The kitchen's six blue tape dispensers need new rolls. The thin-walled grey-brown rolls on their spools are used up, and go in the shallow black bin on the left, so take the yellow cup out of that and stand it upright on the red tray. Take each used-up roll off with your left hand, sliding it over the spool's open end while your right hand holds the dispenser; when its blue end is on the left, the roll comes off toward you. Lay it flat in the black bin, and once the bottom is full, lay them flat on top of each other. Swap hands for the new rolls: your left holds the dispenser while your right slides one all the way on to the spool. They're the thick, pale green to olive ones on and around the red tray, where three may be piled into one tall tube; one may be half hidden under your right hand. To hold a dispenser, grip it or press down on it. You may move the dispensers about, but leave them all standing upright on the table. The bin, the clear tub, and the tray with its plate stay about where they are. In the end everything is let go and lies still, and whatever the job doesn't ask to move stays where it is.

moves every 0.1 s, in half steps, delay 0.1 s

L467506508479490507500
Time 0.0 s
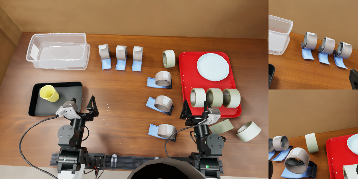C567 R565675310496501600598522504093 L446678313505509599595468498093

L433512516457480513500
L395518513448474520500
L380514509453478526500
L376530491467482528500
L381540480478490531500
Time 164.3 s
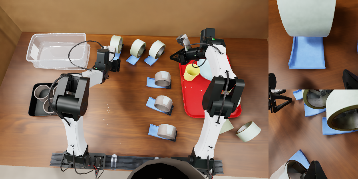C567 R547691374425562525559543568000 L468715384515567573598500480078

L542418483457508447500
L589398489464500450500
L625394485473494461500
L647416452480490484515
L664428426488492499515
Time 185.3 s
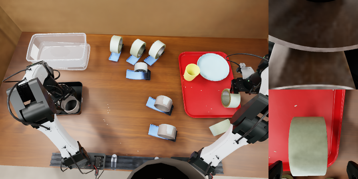C567 R628697329504600505600496499072 L418715317532590469568501573080

R486538484491498507500 L497506504
R484536482489498507500 L495504505
R486532484489498507500 L495504507
R486532484489498507500 L495502507
R486532484491498507500 L497502504
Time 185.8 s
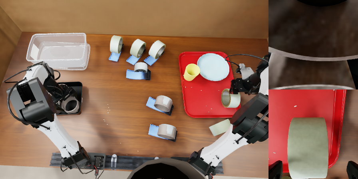C567 R628698329504600505600496499072 L418716317532590470568500573080

R486530486491500507500
R491522491493500505500
R496516497
R496514497
R496510498
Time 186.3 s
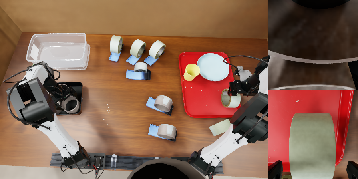C567 R627701327502600502600498500072 L418716318532590470568500573080

R498506498
hold
hold
hold
R500500498500500500460 L500500502502502500514
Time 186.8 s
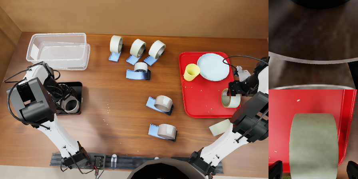C567 R626702327501600501600499500072 L418716318532590470568500573080

R500500498500500500460 L500500502502502500514
R500500500500500500460 L500498500500500500512
R500500500500500500460
R500500500500500500460
R500500500500500500460
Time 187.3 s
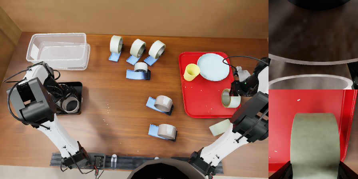C567 R626702327501600501600499500047 L418716318531590471569500572092

R500468500 L500468500
R500438500 L500438500
R499410506506498497490 L499416506
R505394524515496494490 L494408517511500505500
R471384524522488499490 L498400520519506506500
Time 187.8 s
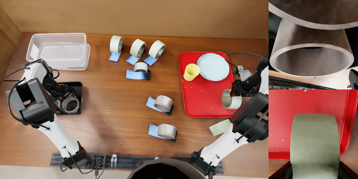C567 R624696325497600496600503500047 L419709316534588466569502572092

R441374525531478504490 L503398522525510505500
R395374533538462512490 L524410531540528501500
R364374541546452515490 L542422543554546495500
R343398547545442519490 L570442560557572487500
R330430543537438524490 L585460568554588479500
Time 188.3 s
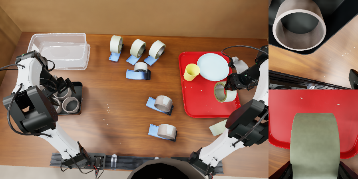C567 R607680329489599507598509520047 L421695320529593477579491561092

R327458537530436529490 L590478574551596476486
R329468535526438529490 L588482576551598474486
R331462533530438529490 L586488574549598474493
R331458537536438528490 L588496574547600474500
R333460534538436530490 L590500574547600474500
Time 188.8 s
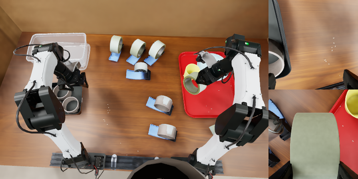C567 R572677337468594509578520560047 L436692332530594487595470501079

R332460530538436530490 L592500573547600474500
R331470523534436530490 L592500573549600472500
R331482517530434529490 L592500573549600472500
R336510508523434523490 L594500573551598470500
R341532503520434518490 L596500575553598469500
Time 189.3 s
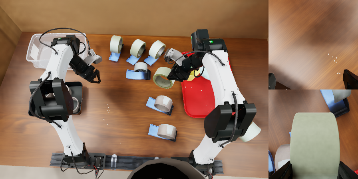C567 R538676342451587507541516590048 L451696346536593491571466439079

R364542510526444511490 L598502573554596467500
R384550520529454507490 L598506573556596465500
R427552529526474501490 L591512568555588453500
R462556533522488497490 L588520564553582441500
R493560527512498497490 L575526553544564432500
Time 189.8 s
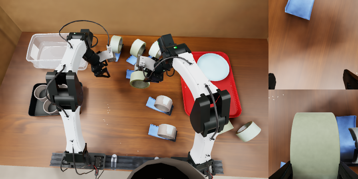C567 R513688346446584504510502599047 L465701361550586494519482404079

R508562517 L566530544535548425500
R509546509 L570524528527532438500
R507526509 L571518520522518451500
R504504514 L561500509514510470500
R502492514506500503490 L550496494504504481500
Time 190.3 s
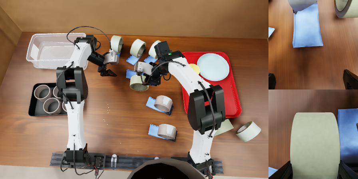C567 R513700347448585504509501600047 L475712368572568493492498400079

R501492512 L541494489499502488500
R501492512 L531490488497502490500
R501492512 L522480495499500490500
R503490512 L520478498499500490500
R503492510 L520478498499500490500
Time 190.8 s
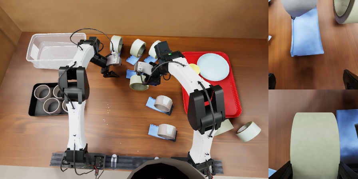C567 R513700347448585505509500600047 L478715368574567492490499401079

R503492508 L518478498501500490500
R503492508 L516480500501500492500
R500492504 L512484499
R498492504 L508486499
R496492502 L504490500
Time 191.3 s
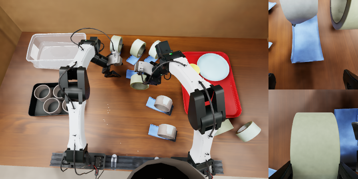C567 R513700348447585506509499600047 L480713367577564491490499401079

R496492502 L500492500
R496494502 L498492500
R498494502 L498492502
R498494502 L498490502
R498494502 L498494502
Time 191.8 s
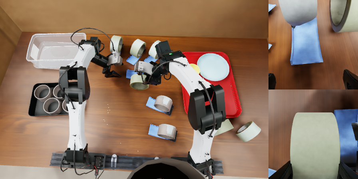C567 R513700348447585506509499600047 L481713367577563491490498401079

R498494502
R498494502
R500496502
R500494502
R500494502
R500494502
R500496502
R500496502
R500496502
R500496502
R498496502 L514524502500496500500
R498496502 L531544502500490500500
R500496502 L541552493494490499500
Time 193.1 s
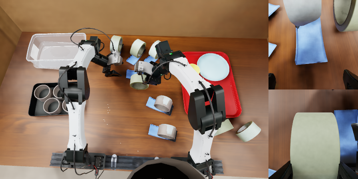C567 R513700348447584506509499600047 L481714369577563495491503400079

L547542486490490499500
L543528491492492499500
L537520491492494499500
L528510495492496501500
L522506495494498501500
